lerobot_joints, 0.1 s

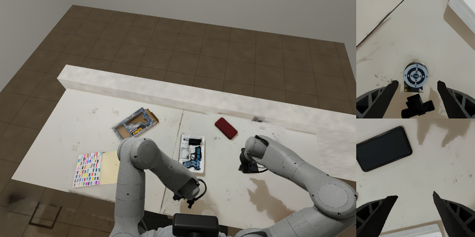R joints 46 -46 -72 -106 -121 -34 -42, 379 -281 150, 0 0 -100, -96 27 0, 60. L joints -22 -87 50 -122 128 -34 19, 225 21 48, 2 2 -100, 66 -75 0, 62. Camera 77 49 1173, 48 3 -88, 8 -100 1
{"right_j1.pos": 46.3, "right_j2.pos": -45.6, "right_j3.pos": -71.6, "right_j4.pos": -105.6, "right_j5.pos": -121.1, "right_j6.pos": -34.0, "right_j7.pos": -41.7, "right_grip.pos": 73, "left_j1.pos": -21.7, "left_j2.pos": -87.5, "left_j3.pos": 50.1, "left_j4.pos": -121.8, "left_j5.pos": 128.3, "left_j6.pos": -33.9, "left_j7.pos": 19.3, "left_grip.pos": 76}

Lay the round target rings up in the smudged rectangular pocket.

{"right_j1.pos": 46.3, "right_j2.pos": -45.6, "right_j3.pos": -71.6, "right_j4.pos": -105.6, "right_j5.pos": -121.1, "right_j6.pos": -34.0, "right_j7.pos": -41.7, "right_grip.pos": 73, "left_j1.pos": -19.7, "left_j2.pos": -89.2, "left_j3.pos": 51.9, "left_j4.pos": -120.5, "left_j5.pos": 130.8, "left_j6.pos": -33.1, "left_j7.pos": 18.1, "left_grip.pos": 76}
